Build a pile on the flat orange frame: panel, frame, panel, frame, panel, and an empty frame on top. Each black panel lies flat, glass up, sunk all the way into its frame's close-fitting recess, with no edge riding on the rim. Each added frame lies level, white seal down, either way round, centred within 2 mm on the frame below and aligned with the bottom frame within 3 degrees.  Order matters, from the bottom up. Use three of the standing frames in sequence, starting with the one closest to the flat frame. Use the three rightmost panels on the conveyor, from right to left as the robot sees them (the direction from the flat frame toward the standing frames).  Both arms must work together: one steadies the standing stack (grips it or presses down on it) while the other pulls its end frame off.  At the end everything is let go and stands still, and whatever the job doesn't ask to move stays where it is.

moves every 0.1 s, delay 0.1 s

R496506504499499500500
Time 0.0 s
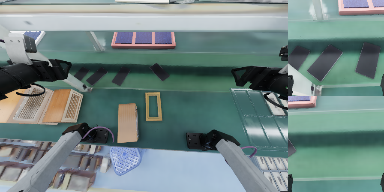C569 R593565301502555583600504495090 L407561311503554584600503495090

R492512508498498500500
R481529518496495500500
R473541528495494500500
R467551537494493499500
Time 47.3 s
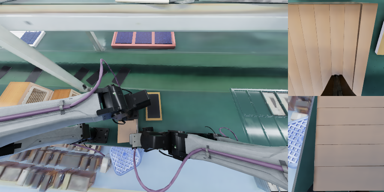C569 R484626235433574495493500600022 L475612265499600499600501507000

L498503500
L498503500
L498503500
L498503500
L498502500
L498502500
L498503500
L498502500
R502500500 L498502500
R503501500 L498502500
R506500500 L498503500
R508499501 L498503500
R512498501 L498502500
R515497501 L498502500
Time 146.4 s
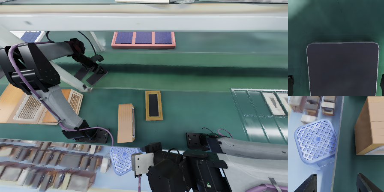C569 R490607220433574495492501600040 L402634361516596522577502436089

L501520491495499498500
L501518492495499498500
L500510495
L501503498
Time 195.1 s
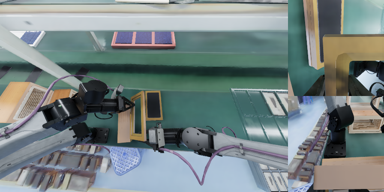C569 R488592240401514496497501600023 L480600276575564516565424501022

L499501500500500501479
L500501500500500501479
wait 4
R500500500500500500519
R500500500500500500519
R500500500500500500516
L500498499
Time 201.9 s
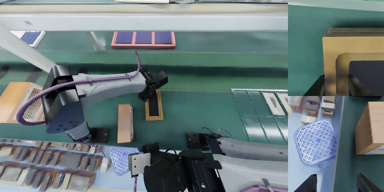C569 R488608220434575494492501600040 L498628298499599513600500501022

L502498501
L502498500
L501499500
hold
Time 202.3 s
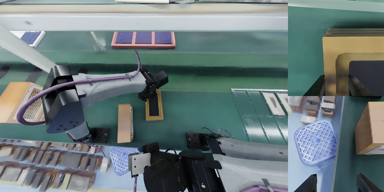C569 R488608220434575494492501600040 L499628298500599513600500501022

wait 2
L500500499500500500515
L500500499499500500515
L500500499499500500513
hold
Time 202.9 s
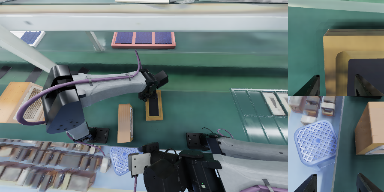C569 R488608220434575494492501600040 L499628298500599514600500501035

hold
hold
hold
hold
L499498500
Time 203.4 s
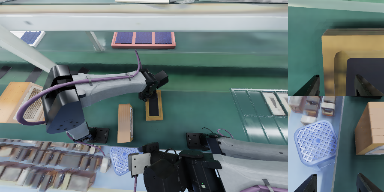C569 R488608220434575494492501600040 L499627298501599513600499501035

L498497500
L498490500
L497485499
L488472501
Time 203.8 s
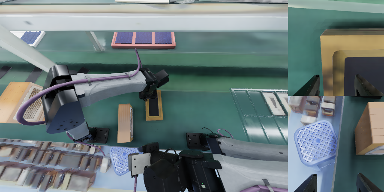C569 R488608220434575494492501600040 L500626298501599513600499501035

L479461503
L457461509
L443463514
L433471515
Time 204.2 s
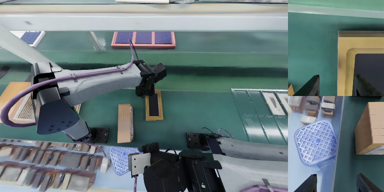C569 R488608220434575494492501600040 L493618301501599513600499502035

L430482511500502502500
L443489507499504502500
L454492504499505502500
L472494500500505501500
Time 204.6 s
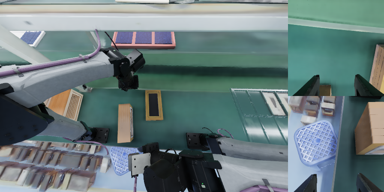C569 R488608220434575494492501600040 L473611308500599513600499505035

L483496497500505501500
L491498494500504500500
L495498494
L496498493
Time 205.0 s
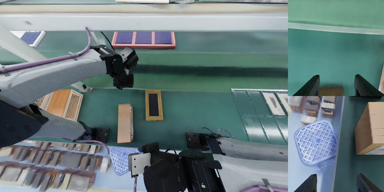C569 R488608220434575494492501600040 L468610309500599513600500502035

L497498495
L497498495
L497498495
L498497496
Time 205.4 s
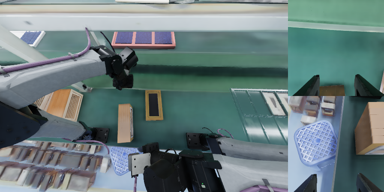C569 R488608220434575494492501600040 L467610308500599513600500501035

L499498498
hold
hold
hold
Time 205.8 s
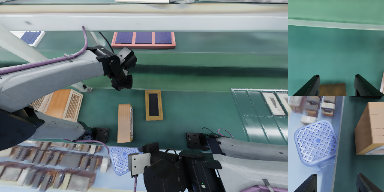C569 R488608220434575494492501600040 L467610307500599513600500501035

hold
hold
hold
hold
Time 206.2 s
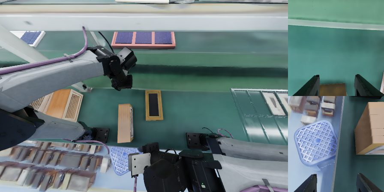C569 R488608220434575494492501600040 L467610307500599513600500501035

hold
hold
hold
hold
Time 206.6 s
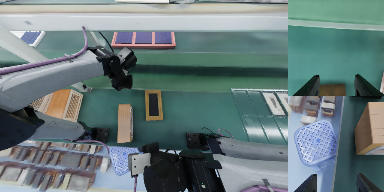C569 R488608220434575494492501600040 L467610308501599514600499501035

hold
hold
hold
hold
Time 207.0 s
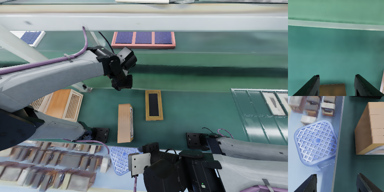C569 R488608220434575494492501600040 L467610308501599514600499501035

done
